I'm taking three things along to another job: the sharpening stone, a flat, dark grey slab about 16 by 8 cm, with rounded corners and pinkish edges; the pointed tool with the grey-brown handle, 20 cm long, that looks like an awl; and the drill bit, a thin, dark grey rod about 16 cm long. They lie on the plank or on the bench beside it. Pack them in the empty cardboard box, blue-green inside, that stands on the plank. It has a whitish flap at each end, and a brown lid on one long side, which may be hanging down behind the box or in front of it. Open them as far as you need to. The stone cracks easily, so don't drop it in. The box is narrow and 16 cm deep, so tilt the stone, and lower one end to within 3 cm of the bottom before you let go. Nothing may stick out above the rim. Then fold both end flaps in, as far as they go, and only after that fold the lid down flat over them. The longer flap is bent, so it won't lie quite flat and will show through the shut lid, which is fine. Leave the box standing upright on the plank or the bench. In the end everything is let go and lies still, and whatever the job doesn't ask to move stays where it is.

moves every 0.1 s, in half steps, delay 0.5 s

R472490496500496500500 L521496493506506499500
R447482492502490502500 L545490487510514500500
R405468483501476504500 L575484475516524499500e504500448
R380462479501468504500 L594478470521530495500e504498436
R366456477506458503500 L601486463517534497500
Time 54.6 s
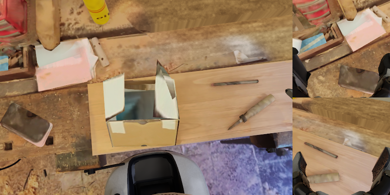C578 R607655296452528583587502550121e611666176 L384646291520557579596503473120e399656182

R366458475507452505500 L603482463517536495500
R384462478508458503500 L603478465512534490500e495488465
R396466480510464504500e531482535 L601478465506534489500e483474469
R420472483508474501500 L592486468499528494500
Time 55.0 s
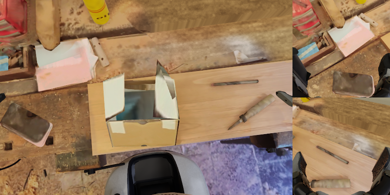C578 R594650294442526577581504559121e612665176 L396642288532548582592505461120e400657177

R439482487506482501500 L581484474495520493500
R469488493504490501500 L564484482497512495500
R490496496 L547492487500506498500
L526496492
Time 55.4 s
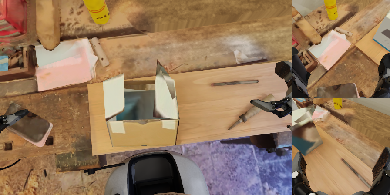C578 R566641289419519555557502582121e618662182 L421636280558536573577504437120e401656169

L509500497e495492495
Le493490495
hold
hold
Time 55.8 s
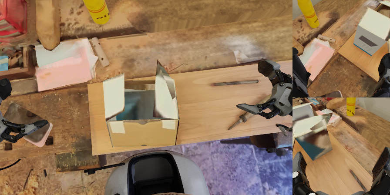C578 R559639287415517549550500587121e621660185 L433633276566534567571500430120e399654168

hold
hold
L519488511502504510500
L537474522507508517500
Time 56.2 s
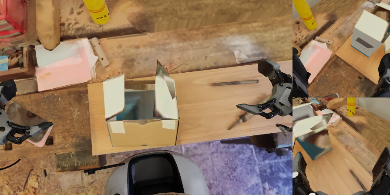C578 R559638287415517549550500587121e621660186 L435633275567534567571500429120e398653167

L571452535516514529500
L592442545520518538500
L607438543526520539500
L609444539527518537500
L614454532529518535500
L615460526533518533500
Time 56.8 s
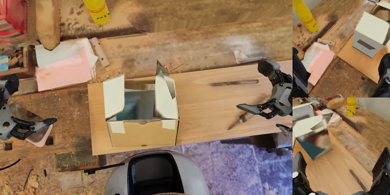C578 R559638287415517549550500587121e621660186 L442629280564539566567512427120e394648175

L619472514534522528500
L618480508537522524500
L609500499535524522500
L605512488533528519500
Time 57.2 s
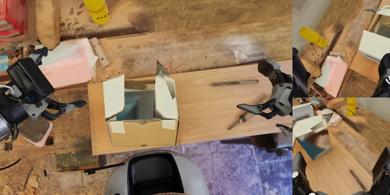C578 R559638287415517549550500587121e621660186 L460619288561543566554539425120e387639192

L590524482529532519500
L580530478528534516500
L562538481524534518500
L550544479519536519500
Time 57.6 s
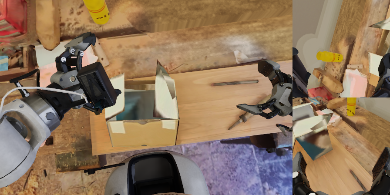C578 R559638287415517549550500587121e621660186 L482614293561538570533567434120e394640211

L537540483517536521500e477468503
L531540483515538523500e468448509
L516536490516536527500
L511534492514534526500
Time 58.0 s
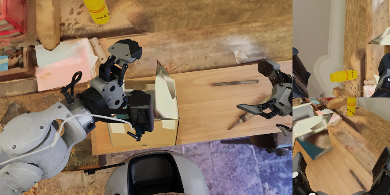C578 R559638287415517549550500587121e621660186 L501619289573531561505586450120e400644216

L507528493512534526500e482434527
L505526495512534528500e483420532
L497556504509518520500
L499588504501504506500
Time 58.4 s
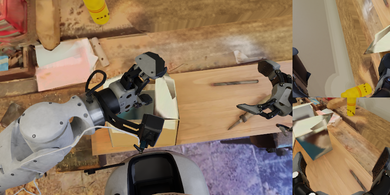C578 R559638287415517549550500587121e621660186 L508626285582536544479591464120e397638218

L519586497
L537562498e516512515
L535512499e513492522
L518482501
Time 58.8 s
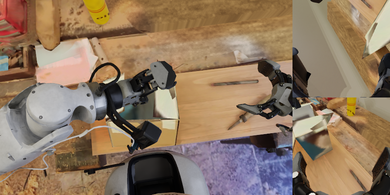C578 R559638287415517549550500587121e621660186 L510632283583546530459589479120e395630222

L525454506
L540444506
L552452506e531472547
L557468509e533468548
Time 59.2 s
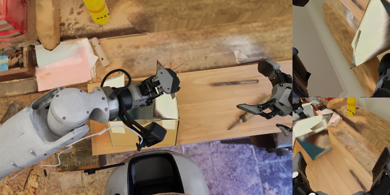C578 R559638287415517549550500587121e621660186 L514645284583547529457588478120e396631223

L553488508
L552496504
L548510503
L548518503e528482527
